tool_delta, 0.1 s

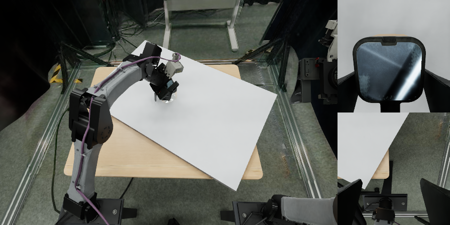R 358 402 265, 0 88 47, 100 2 -3, 87. L -51 644 490, 50 83 25, 46 -1 -89, 87. Camera 724, -4 86 50, 100 5 0

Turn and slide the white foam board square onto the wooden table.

R500500500 L500499496500500501501
